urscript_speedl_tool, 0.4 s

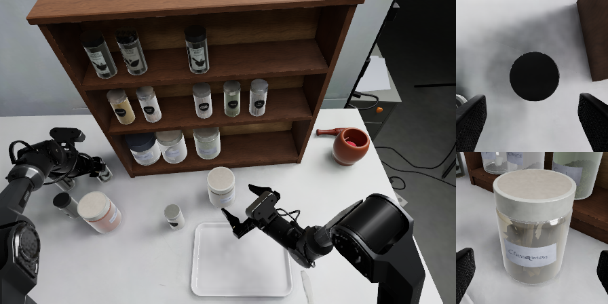R 19 699 335, -66 28 69, 72 1 69, 99. L -424 668 431, 2 87 49, 100 1 -6, 74. Camera 778, -2 81 58, 100 2 0

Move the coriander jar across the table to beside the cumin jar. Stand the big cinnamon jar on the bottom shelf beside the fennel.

speedl(in_tool([0.000, 0.000, 0.000, 0.00, 0.00, 0.00]), a=5) # right
rq_move(0) # right
speedl(in_tool([0.000, -0.001, 0.001, 0.00, 0.00, 0.00]), a=5) # left
rq_move(65) # left
